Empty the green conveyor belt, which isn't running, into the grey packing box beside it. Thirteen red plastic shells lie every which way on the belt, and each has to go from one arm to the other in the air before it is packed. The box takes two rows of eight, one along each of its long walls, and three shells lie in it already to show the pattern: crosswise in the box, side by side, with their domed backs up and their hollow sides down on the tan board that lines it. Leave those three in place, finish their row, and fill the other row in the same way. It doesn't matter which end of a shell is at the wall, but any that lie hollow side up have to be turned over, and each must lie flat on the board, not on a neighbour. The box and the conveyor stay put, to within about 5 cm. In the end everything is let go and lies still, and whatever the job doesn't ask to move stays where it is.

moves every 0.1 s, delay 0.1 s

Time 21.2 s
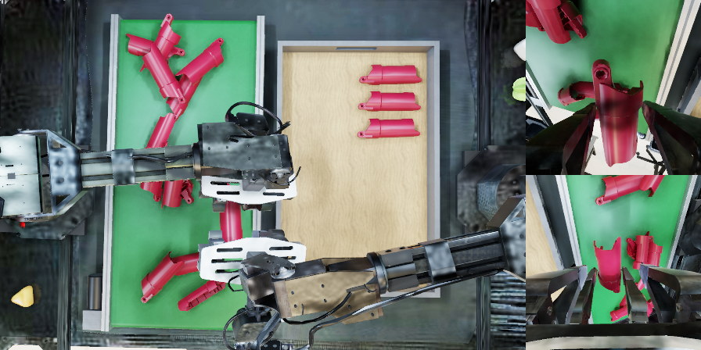C587 R481674241467593517594534497060 L482685249465589471593537499039

R496522494501499509500
R492521495501499506500
R490514496500500504500
R489510497500500503500
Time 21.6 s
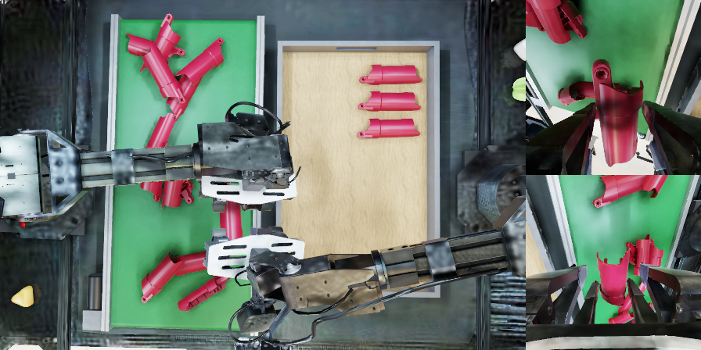C587 R479682241460590518591541498060 L482685249465589471593537499039

R492502497
R494499497
R496496497
R496495497
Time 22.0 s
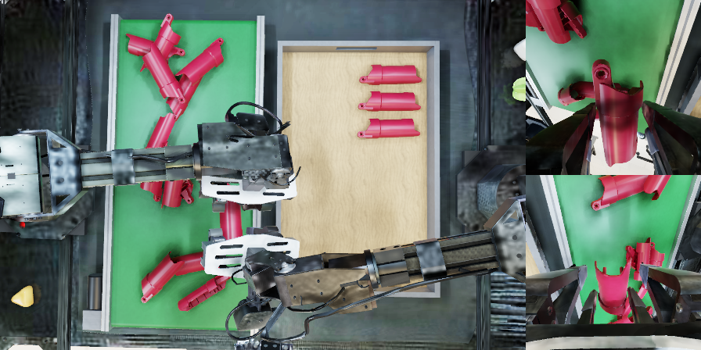C587 R478685241459590518591542498060 L482685249465589471593537499039

R496494497
R496494497
R497496497
R498498498
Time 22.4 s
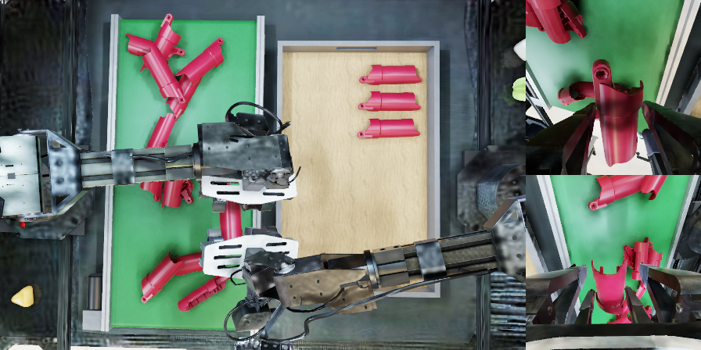C587 R477684241458589518590543498060 L482685249465589471593537499039

R499499498500500501460
R499499497499500501460
R499499498499500501460
R498498499500499501463 L502502500
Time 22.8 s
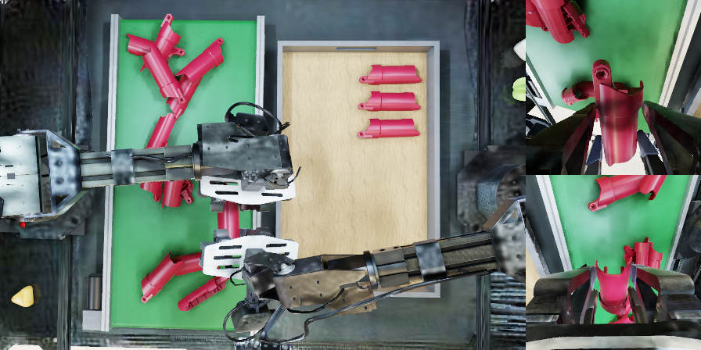C587 R477684241459589518590542497037 L481684249463588471593538498039

R498498498500499501463 L502502500
R499498499500499501463 L502501500
R498498499 L502501500500499499526
R498498499 L502501500500499499526
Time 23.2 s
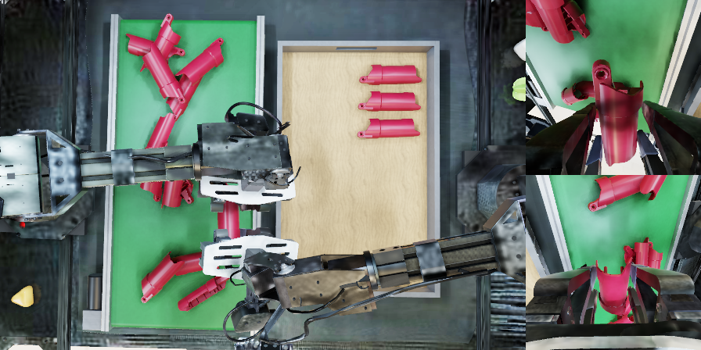C587 R477684241459589518590543497037 L481684249463589471593538498040

R497503491499501501490 L505495506500499499522
R499508484499502500490 L504487511500500501505
R514512487496509496490 L500478515502501499500
R528512495494515493490 L495475515504502497500
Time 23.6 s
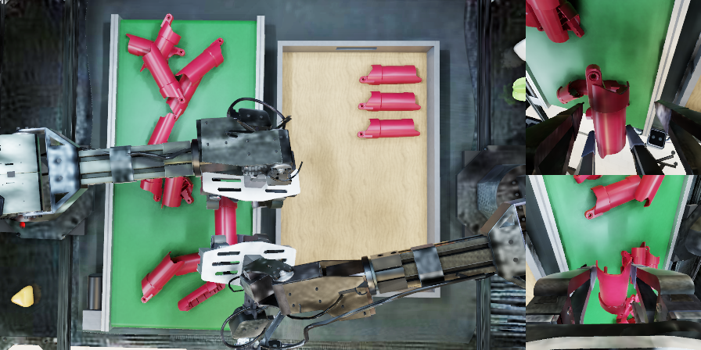C587 R476685237457589517589544495037 L483681251467590471594534499064

R539516503493520490490 L484483508507504495500
R543512506493521490490 L475489501509506494500
R543511509494522490490 L471497498509506494500
R543511511495522490490 L471501496509507494500
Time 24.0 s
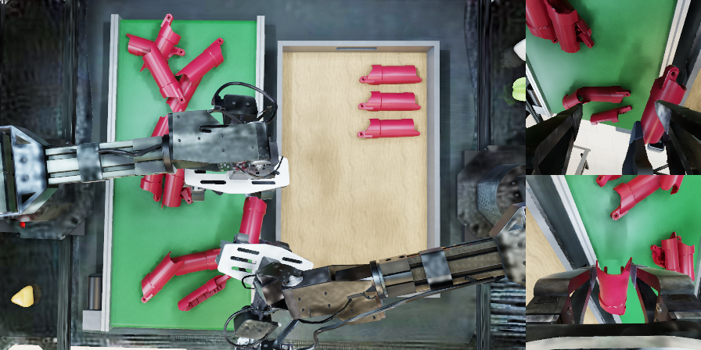C587 R488690237469593518589535471037 L479675255473594480596527501064

R542511516496522490490 L473502497509508494500
R541510522497523489490 L473503499509508494500
R540509527497523489490 L475505501508507495500
R539509531498524489490 L477506502507507495500
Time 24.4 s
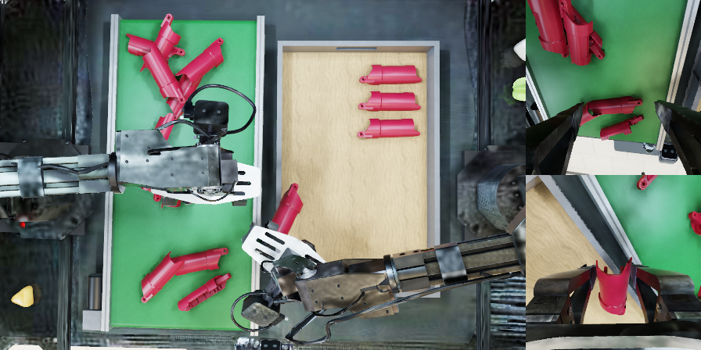C587 R501694241484597519581524447037 L471673255483598491599517498064

R539508533498524490490 L479508503507507495500
R539508534498523489490 L481508502507507496500
R538507535498523489490 L482509503506507497500
R538507535499523489490 L483508502506507497500
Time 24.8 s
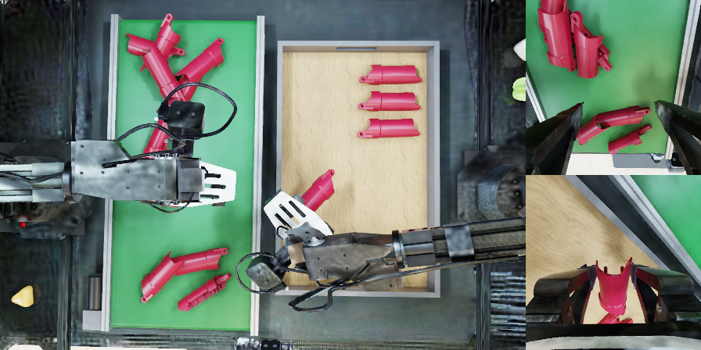C587 R513696250499598519566515426037 L465673257492600500600508495064

R528505524499516492490 L487508501504506499500
R528504524499515492490 L487509500504506500500
R532504526498518491490 L486510501504506500500
R527503522498515493490 L488509500503506500500
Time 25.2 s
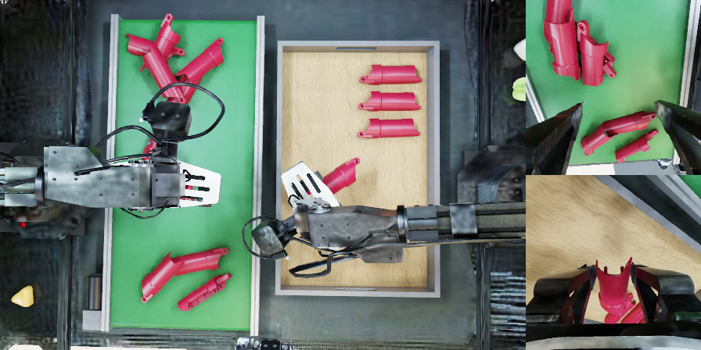C587 R522697258510598516551509414037 L461674258498600505600502492064

R530502524498516493490 L488509500503506501500
R534503525498519491490 L488510500504506501500
R528503519499515492490 L490509500503505502500
R531503520498516491490 L491509500503505502500
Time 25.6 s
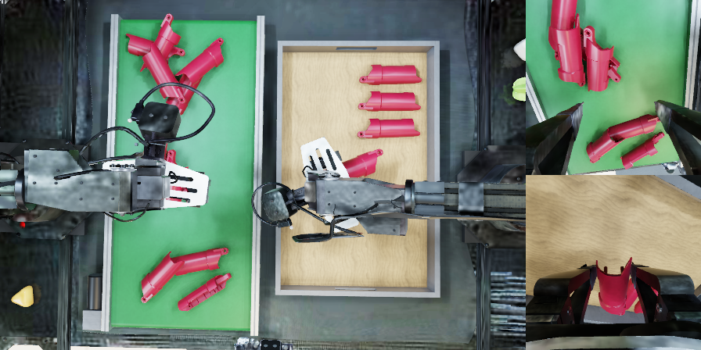C587 R531698265519597512534505406037 L458674258502600508599499489064

R535502519497518491490 L490510500503505502500
R541504522497522490490 L491510500503505501500
R542506523497523489490 L491510499503505502500
R535518516497518490490 L493510500502505502500
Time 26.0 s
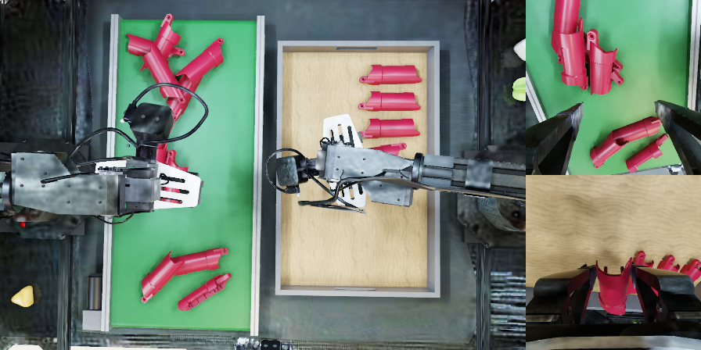C587 R540699271528596504513501401037 L457674259505599510599496487064

R527527508497512491490 L494509499502504503500
R519530504498508493490 L494509499502504504500
R516528501498504494490 L494509499502504504500
R514525500498503495490 L495509499501504504500
